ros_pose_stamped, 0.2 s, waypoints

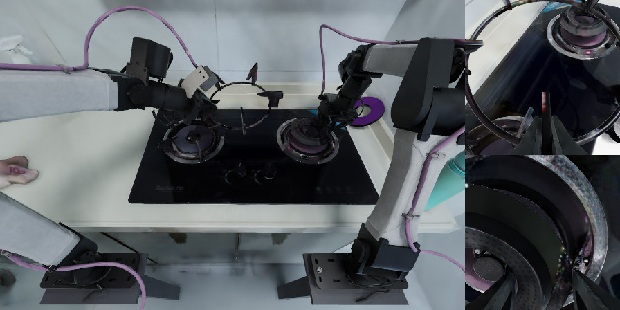R 421 -334 52, 2 11 -99, 5 -99 -11, 44. L 370 41 182, 40 -73 -55, -89 -45 -5, 5. Camera -63 -15 544, 60 0 -80, 0 -100 0
right_pose: {position: {x: 0.4208, y: -0.3339, z: 0.0515}, orientation: {x: -0.998, y: -0.024, z: -0.009, w: 0.055}}
right_gripper: {position: 0.0435}
left_pose: {position: {x: 0.3701, y: 0.0410, z: 0.1822}, orientation: {x: 0.744, y: -0.471, z: 0.415, w: 0.229}}
left_gripper: {position: 0.0050}

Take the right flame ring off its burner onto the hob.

right_pose: {position: {x: 0.3916, y: -0.3214, z: 0.0970}, orientation: {x: -0.997, y: -0.042, z: -0.028, w: 0.063}}
right_gripper: {position: 0.0000}
left_pose: {position: {x: 0.3700, y: 0.0409, z: 0.1823}, orientation: {x: 0.744, y: -0.471, z: 0.414, w: 0.228}}
left_gripper: {position: 0.0000}
